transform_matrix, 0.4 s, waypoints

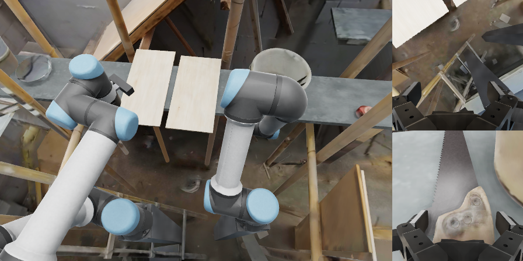R 594 -299 20, 61 -21 -76, -33 -95 0, 85. L 332 243 319, 2 0 -100, -69 -73 -1, 85. Camera -110 -27 1049, 45 -1 -89, -7 -100 -2
right matrix: 0.723 -0.326 0.608 0.594 -0.249 -0.945 -0.211 -0.299 0.644 0.001 -0.765 0.020; gripper: 0.085
left matrix: 0.725 -0.688 0.019 0.332 -0.688 -0.726 -0.005 0.243 0.017 -0.010 -1.000 0.319; gripper: 0.085

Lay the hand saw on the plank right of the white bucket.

right matrix: 0.723 -0.326 0.609 0.591 -0.248 -0.946 -0.211 -0.294 0.645 0.002 -0.764 0.030; gripper: 0.032
left matrix: 0.725 -0.688 0.019 0.332 -0.688 -0.726 -0.004 0.243 0.017 -0.010 -1.000 0.319
